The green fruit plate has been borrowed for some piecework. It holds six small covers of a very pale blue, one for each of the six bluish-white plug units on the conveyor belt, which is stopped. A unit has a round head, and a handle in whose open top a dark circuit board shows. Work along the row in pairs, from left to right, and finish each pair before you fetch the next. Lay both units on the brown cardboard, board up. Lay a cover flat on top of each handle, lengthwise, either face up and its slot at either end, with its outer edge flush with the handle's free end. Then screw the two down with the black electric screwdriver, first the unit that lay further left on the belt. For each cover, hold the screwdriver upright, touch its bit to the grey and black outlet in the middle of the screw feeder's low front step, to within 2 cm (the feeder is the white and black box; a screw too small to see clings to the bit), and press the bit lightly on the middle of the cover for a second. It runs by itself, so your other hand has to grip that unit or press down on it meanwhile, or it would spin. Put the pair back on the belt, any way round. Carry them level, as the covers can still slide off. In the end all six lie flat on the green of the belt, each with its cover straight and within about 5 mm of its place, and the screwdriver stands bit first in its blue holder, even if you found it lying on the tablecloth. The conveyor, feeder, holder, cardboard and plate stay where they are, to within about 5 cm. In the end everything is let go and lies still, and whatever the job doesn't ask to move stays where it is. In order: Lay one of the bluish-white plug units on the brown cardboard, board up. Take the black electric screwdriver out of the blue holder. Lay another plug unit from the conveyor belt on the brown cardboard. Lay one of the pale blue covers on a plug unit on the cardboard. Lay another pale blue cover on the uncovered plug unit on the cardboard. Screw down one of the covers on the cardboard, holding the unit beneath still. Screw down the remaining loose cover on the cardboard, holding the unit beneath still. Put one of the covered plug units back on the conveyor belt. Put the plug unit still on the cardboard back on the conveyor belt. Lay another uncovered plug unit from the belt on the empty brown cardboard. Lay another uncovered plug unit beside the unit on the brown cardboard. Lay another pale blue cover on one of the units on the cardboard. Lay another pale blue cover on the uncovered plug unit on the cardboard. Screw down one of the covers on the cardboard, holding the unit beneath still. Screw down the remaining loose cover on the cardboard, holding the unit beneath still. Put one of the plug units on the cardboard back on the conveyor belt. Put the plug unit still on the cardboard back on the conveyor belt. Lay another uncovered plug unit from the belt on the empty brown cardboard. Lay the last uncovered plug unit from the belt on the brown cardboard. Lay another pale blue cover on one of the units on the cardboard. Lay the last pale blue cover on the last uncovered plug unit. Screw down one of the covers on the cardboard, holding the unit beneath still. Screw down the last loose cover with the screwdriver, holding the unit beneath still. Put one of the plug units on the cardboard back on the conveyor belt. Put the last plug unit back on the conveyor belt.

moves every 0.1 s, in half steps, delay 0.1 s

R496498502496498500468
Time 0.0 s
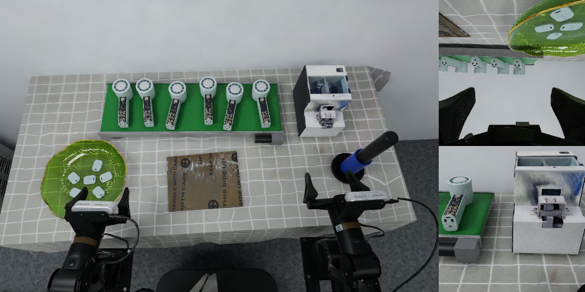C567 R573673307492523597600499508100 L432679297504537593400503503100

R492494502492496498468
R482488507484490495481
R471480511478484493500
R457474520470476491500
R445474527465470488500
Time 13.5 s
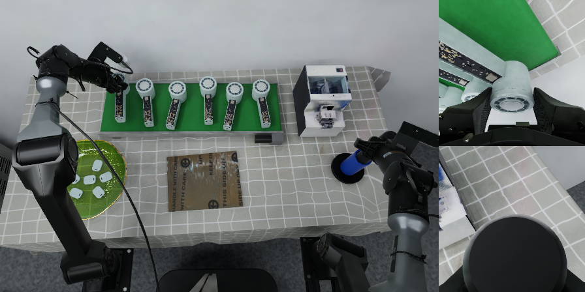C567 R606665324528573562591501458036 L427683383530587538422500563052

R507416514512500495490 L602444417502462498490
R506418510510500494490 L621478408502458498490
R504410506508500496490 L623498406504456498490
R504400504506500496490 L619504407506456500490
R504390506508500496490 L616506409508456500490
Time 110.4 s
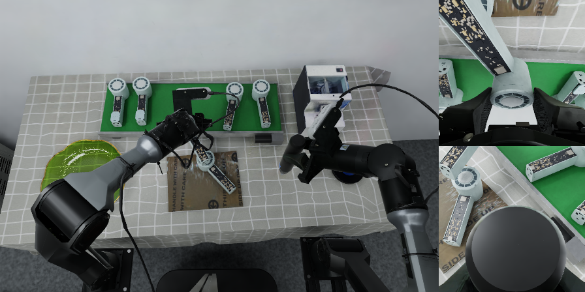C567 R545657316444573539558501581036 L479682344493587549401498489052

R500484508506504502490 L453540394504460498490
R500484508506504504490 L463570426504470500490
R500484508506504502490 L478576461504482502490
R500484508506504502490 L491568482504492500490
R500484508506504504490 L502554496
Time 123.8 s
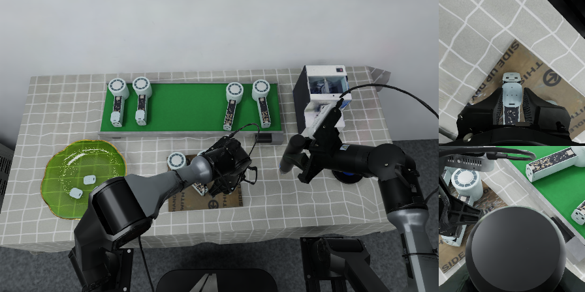C567 R545657316444573539558501581036 L511702306500600499426500433026

R500484508506504502490
R500484508506504502490
R500484508506504504490
R500484508506504502490
R500484508506504502490
R500484508506504504490
R500484508506504502490
R500484508506504502490
R500484508506504504490
R500484508506504502490
R500484508506504502490
R500484508506504504490
R500484508506504502490
R500484508506504502490
R500484508506504504490
R500484508506504502490
R500484508506504502490
R500484508506504504490 L500500500500500500516
R500484508506504502490 L500500500500500500516
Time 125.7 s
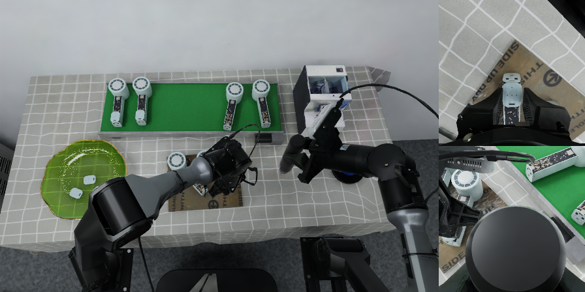C567 R545657316444573539558501581036 L511702306500600500426500433028

R500484508506504502490 L500498500500500500510
R500484508506504504490
R500484508506504502490 L490474500
R500484508506504502490 L480450499500502500500
R500484508506504504490 L430456499500508500500
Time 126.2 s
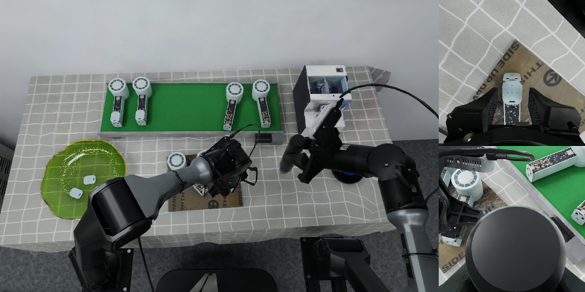C567 R545657316444573539558501581036 L511701306501600500425501433040

R500484508506504502490 L380472496500512504500
R500484508506504502490 L346490497500512504500
R500484508506504504490 L338498500500510502500
R500484508506504502490 L342498503
R500484508506504502490 L342498503502502498500
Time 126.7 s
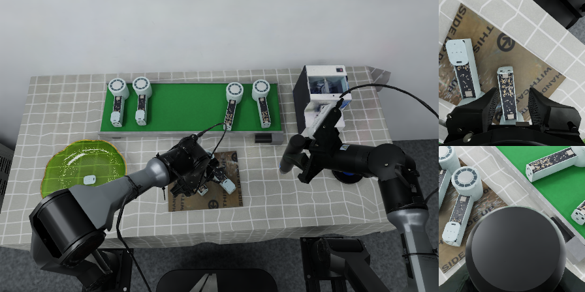C567 R545657316444573539558501581036 L484696304498600499421498439040

R500484508506504504490 L342498499502494498500
R500484508506504502490 L342498497502488498500
R500484508506504502490 L342498495500480498500
R500484508506504504490 L342498495500474498500
R500484508506504502490 L342500495500466498500
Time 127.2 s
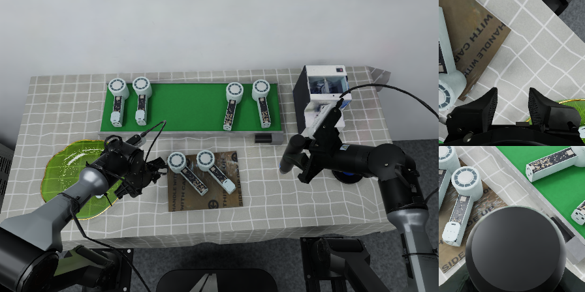C567 R545657316444573539558501581036 L449696303498600499426498432040

R500484508506504502490 L342500495500460498500
R500484508506504504490 L342498495502458498500
R500484508506504502490 L342498495502458498500
R500484508506504502490 L344498495502462500500
R500484508506504504490 L346498499502466500500
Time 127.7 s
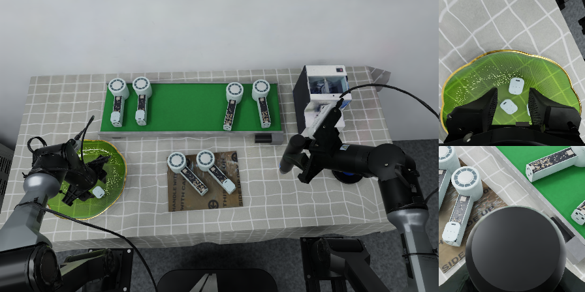C567 R545657316444573539558501581036 L415696301499600498450498414040

R500484508506504502490 L386520505502478500500
R500484508506504502490 L424542508504488500500
R500484508506504504490 L463536510
R500484508506504502490 L484518509
R500484508506504502490 L496506504
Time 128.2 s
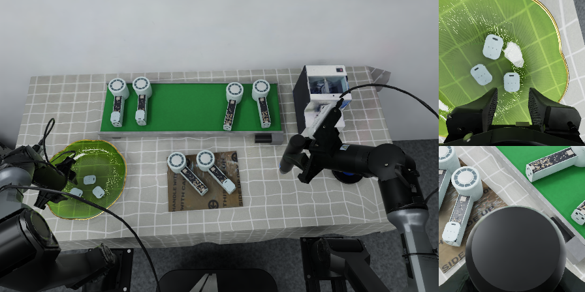C567 R545657316444573539558501581036 L397701301499600499460498408040

R500484508506504504490
R500484508506504502490
R500484508506504502490
R500484508506504504490
R500484508506504502490
R500484508506504502490
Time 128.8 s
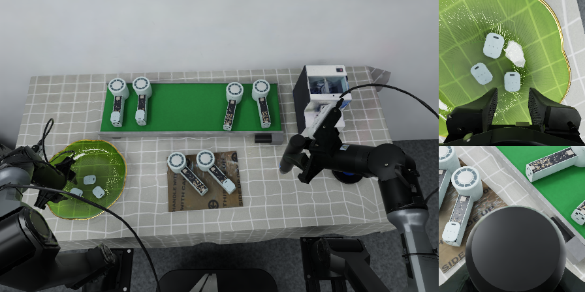C567 R545657316444573539558501581036 L396701301499600499461499408040

R500484508506504504490
R500484508506504502490
R500484508506504502490
R500484508506504504490
R500484508506504502490
R500484508506504502490
R500484508506504504490
R500484508506504502490
R500484508506504502490
R500484508506504504490
R500484508506504502490
R500484508506504502490
R500484508506504504490
R500484508506504502490
R500484508506504502490
R500484508506504504490
R500484508506504502490 L500518500
R500484508506504502490 L500534498
R500484508506504504490 L502546498
R500484508506504502490 L502548498
R500484508506504502490 L502540500
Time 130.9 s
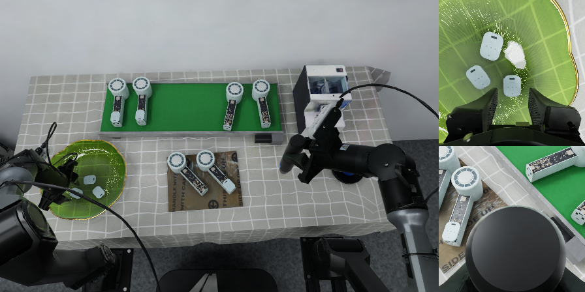C567 R545657316444573539558501581036 L396706301500600499462499408040

R500484508506504504490 L502532500
R500484508506504502490 L502526500
R500484508506504502490 L502524498
R500484508506504504490 L502516498
R500484508506504502490 L504512498
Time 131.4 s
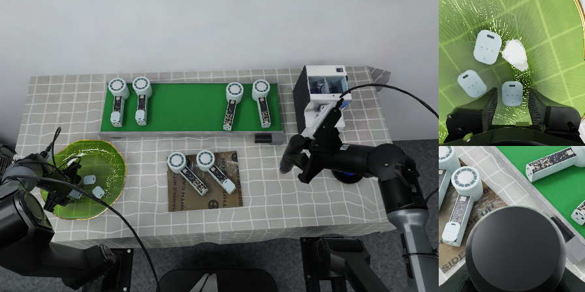C567 R545657316444573539558501581036 L396712301499600500462499408040

R500484508506504502490 L504508498500500500476
R500484508506504504490 L504506498498500498476
R500484508506504502490 L504506498498500498488
R500484508506504502490 L504504498498500498491
R500484508506504504490 L504500498498500498491
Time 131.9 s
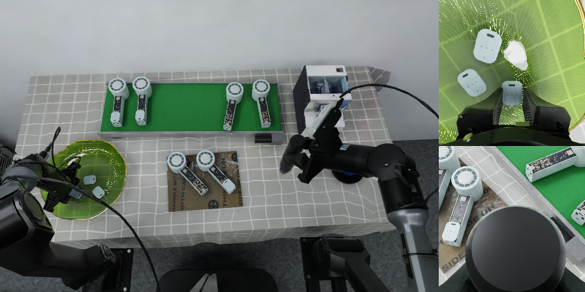C567 R545657316444573539558501581036 L396712301499600500462500407026

R500484508506504502490 L504498498498500498491
R500484508506504502490 L512474497
R500484508506504504490 L518450497498502498490
R500484508506504502490 L556432501500508500490
R500484508506504502490 L592424504500514500490
R500484508506504504490 L624434502498522500490
R500484508506504502490 L640446497496528498490
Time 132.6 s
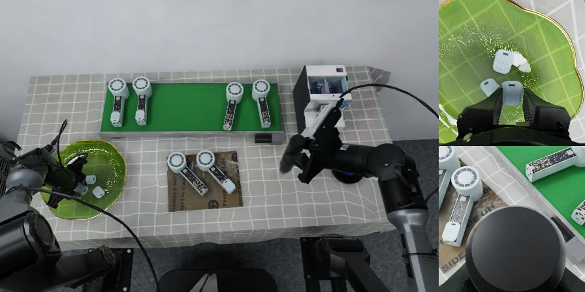C567 R545657316444573539558501581036 L406702303499600502456501410026

R500484508506504502490 L648468493496532500490
R500484508506504504490 L652484493496534500490
R500484508506504502490 L652494493496534500490
R500484508506504502490 L650496493498532502490
R500484508506504504490 L650494497498526502490
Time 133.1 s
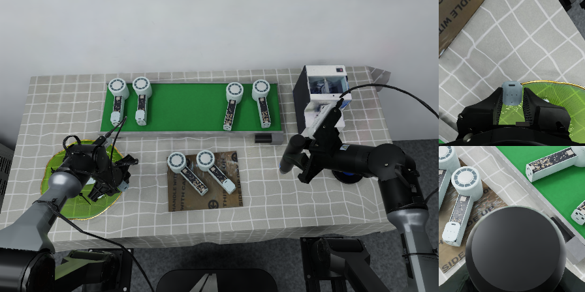C567 R545657316444573539558501581036 L438697304501600501435501424026

R500484508506504502490 L650494503500520502490
R500484508506504502490 L650494503500512500490
R500484508506504504490 L650494503500508502490
R500484508506504502490 L644494503498502502490
R500484508506504502490 L638494501498498502490
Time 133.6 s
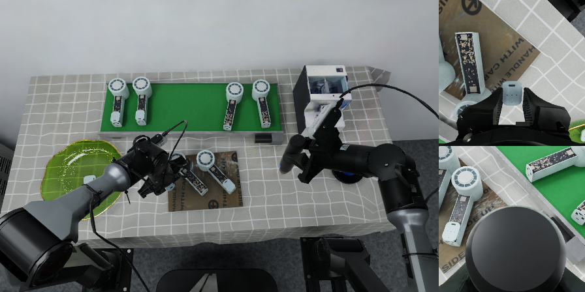C567 R545657316444573539558501581036 L471697305502600501425502434026

R500484508506504504490 L604502499498494502490
R500484508506504502490 L576510498500494502490
R500484508506504502490 L538508498500496504490
R500484508506504504490 L516502499
R500484508506504502490 L504496500
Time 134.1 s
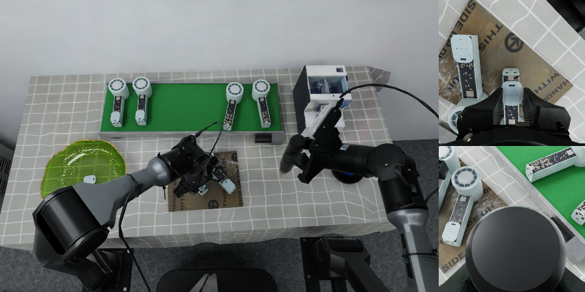C567 R545657316444573539558501581036 L489699305502600500427501432026

R500484508506504502490 L500494500
R500484508506504504490 L500494500
R500484508506504502490 L500494500
R500484508506504502490 L500494500
R500484508506504504490 L500494498
R500484508506504502490 L498496498
R500484508506504502490 L498496498
